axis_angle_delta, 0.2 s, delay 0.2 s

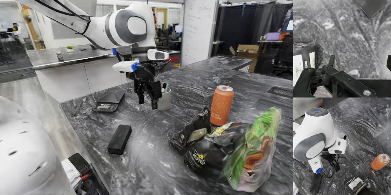R 372 -59 99, -14 -17 -98, 25 95 -20, 87. Camera 11 -383 385, 66 60 -45, 66 -75 -4

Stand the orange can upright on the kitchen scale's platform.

position: 2.9 -3.2 1.9
